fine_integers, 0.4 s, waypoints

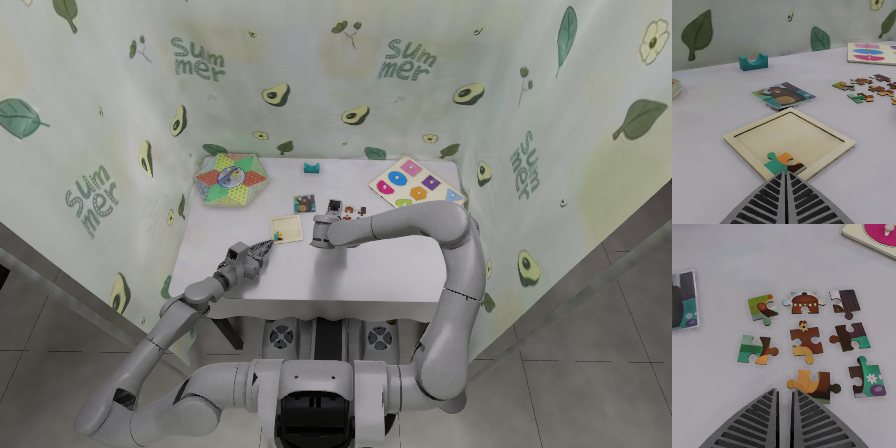R 564 -27 33, 52 -9 -85, -16 -99 1, 10. L 520 202 19, 78 -46 -42, -50 -86 0, 0. Camera -153 -44 1177, 55 2 -84, 2 -100 -1
56362,-2671,3283,29634,-2301,8522,998,51973,20198,1908,23439,-6322,15040,0

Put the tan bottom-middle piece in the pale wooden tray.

56325,-5212,2900,29456,-3279,8546,1029,51962,20190,1910,23466,-6325,15028,0
